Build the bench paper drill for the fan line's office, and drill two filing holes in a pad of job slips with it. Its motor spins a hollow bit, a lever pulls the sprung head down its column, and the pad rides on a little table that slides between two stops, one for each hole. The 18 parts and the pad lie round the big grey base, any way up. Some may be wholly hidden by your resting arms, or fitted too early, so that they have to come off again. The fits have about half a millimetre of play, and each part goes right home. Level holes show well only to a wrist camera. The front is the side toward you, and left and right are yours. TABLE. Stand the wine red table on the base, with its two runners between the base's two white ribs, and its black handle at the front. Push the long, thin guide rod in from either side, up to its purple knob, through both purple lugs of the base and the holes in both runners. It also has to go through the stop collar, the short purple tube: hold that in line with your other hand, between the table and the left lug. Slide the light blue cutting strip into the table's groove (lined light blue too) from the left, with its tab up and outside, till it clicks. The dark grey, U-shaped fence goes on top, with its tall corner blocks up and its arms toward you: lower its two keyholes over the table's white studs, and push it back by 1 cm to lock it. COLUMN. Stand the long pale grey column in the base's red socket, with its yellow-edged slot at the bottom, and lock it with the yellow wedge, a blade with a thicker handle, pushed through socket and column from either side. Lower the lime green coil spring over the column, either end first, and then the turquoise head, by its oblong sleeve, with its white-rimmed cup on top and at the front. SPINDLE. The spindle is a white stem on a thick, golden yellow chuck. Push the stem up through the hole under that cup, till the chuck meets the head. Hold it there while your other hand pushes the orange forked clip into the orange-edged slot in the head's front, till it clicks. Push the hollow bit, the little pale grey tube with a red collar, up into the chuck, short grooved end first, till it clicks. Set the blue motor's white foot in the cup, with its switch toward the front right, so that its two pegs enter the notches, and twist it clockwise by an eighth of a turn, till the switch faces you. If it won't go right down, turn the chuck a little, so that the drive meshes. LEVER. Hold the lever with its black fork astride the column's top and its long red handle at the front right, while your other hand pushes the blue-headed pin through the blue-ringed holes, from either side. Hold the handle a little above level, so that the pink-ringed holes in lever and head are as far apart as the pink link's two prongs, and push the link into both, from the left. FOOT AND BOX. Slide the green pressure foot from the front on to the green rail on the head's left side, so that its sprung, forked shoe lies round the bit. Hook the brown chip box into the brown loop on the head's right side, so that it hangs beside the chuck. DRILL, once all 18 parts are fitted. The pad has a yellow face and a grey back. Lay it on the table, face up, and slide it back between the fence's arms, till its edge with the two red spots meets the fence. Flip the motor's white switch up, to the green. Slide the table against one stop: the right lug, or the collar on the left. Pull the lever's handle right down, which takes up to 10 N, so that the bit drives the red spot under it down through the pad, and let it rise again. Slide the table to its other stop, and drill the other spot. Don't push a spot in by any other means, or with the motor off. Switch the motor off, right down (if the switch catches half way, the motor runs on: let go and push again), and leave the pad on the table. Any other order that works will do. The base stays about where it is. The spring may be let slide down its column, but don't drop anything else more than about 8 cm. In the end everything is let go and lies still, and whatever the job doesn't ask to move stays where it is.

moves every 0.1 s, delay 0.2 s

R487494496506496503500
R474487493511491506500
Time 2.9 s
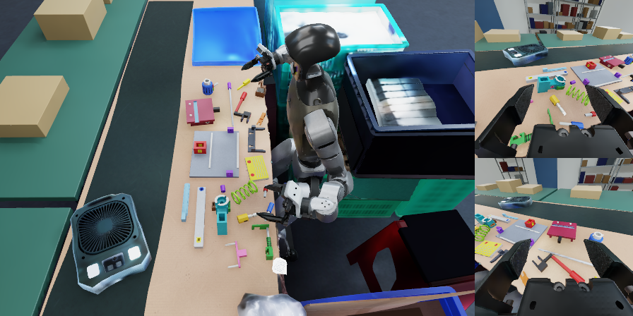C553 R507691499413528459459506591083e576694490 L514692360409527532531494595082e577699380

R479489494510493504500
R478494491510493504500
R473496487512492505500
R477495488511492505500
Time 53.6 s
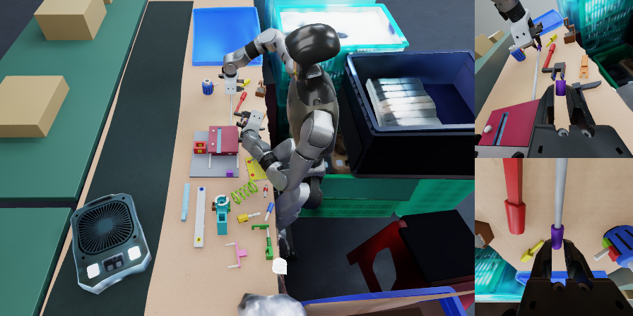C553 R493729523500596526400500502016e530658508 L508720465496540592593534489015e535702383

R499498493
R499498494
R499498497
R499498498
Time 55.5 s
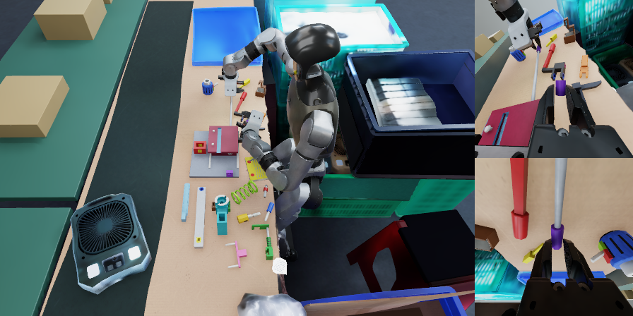C553 R493729520501596526400500502016e530658508 L508720465496540592593534489015e535702383

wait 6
R500500498 L497497495498499500490
R500500495 L495495490496498500490
R500500492 L493493486494498500490
R500500491 L491491486494498500490
R500500491 L491491486494498499490
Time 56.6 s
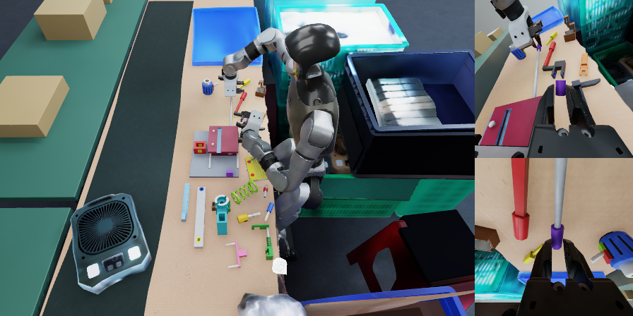C553 R493729519501596527400500502016e530658508 L507719462494544590593534489015e535701382

R500500492 L492491487495498499490
R500500492 L492493486495498499490
R500501492 L492494485495498499490
R500501492 L492495485495497499490
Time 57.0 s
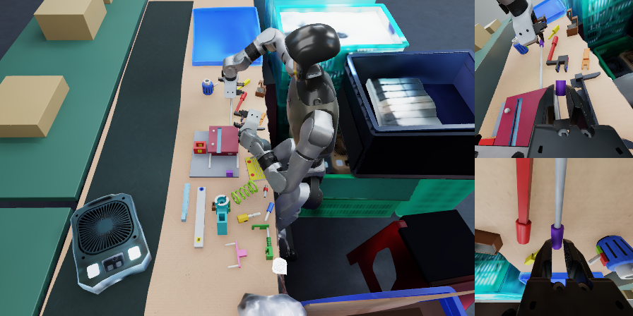C553 R493729517501596527400500502016e530658508 L505716458493550586594533488015e533699379

R500500492 L491496484494497499490
R500500492 L491495484494497499490
R501500492 L491495483494497500490
R500500493 L492495486495498500490
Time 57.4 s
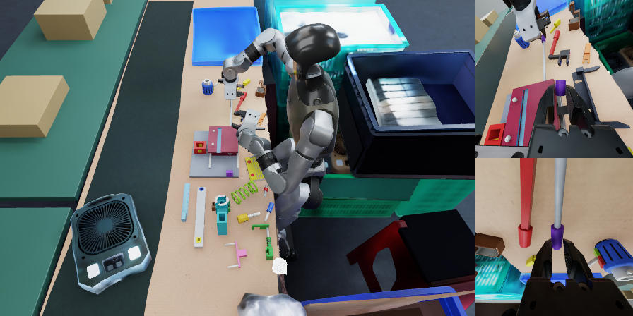C553 R493729514501596527400500503016e529658508 L503715453491556583594532488015e531697377

R500500493 L492496486495498500490
R500500492 L491496485495497499490
R500500492 L491497483495496499490
R500500492 L491496483495496500490
